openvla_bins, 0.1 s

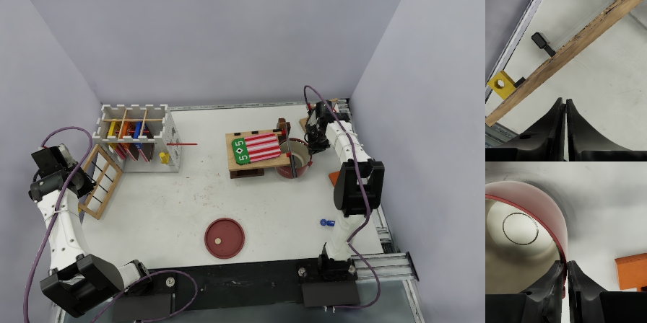R 272 -43 1043, -2 17 98, 100 -2 3, 3. L -499 87 852, -35 1 94, 78 -54 30, 0. Camera 995, -1 -49 -87

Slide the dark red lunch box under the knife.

128 127 129 128 128 128 0 128 128 128 128 128 128 1
